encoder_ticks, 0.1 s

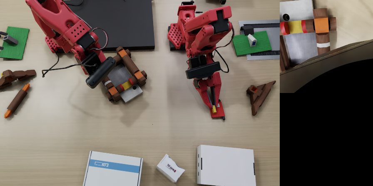R joints -47 -11 42 59 72, 108 -70 33, 2 0 -100, 45 -89 0, 29. L joints -12 28 76 -76 -88, 214 234 19, 86 21 -46, -23 97 1, 7. Camera 408 37 641, -36 1 -93, 4 100 -1
1512,1920,2521,2715,2869,29,1913,2367,2913,1179,1045,7

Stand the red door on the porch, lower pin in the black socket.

1512,1919,2521,2715,2869,29,1916,2355,2919,1188,1048,0
